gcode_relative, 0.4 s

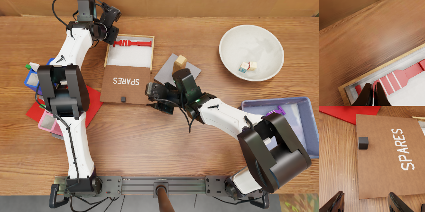R 310 48 94, 21 77 -60, 98 -17 11, 45. L 616 202 84, 56 -34 -75, -52 -85 0, 0. Camera 55 23 816, 30 -1 -95, 0 -100 1

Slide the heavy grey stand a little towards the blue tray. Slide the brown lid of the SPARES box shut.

T1 G91 G1 X7.6 Y33.1 Z-3.4 A-3.9 B5.3 C2.9 S44.3
